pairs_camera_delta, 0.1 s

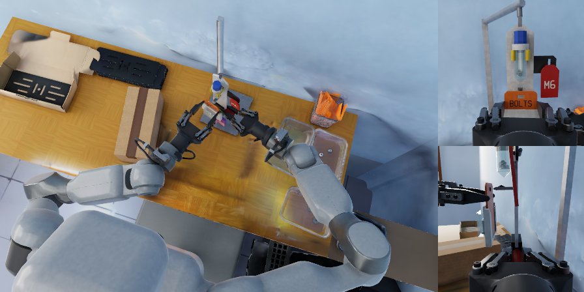R 15 -126 1161, -79 -53 29, 60 -78 19, 18. L -27 -116 1067, 60 -75 28, 80 59 -13, 55. Camera 1282, 0 -28 -96

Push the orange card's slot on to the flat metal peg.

R: rotation rx=-0.1 ry=+0.0 rz=-0.1 grip=-18 | L: position x=+4 y=-5 z=+1 rotation rx=+0.0 ry=+0.2 rz=-0.1 grip=-41
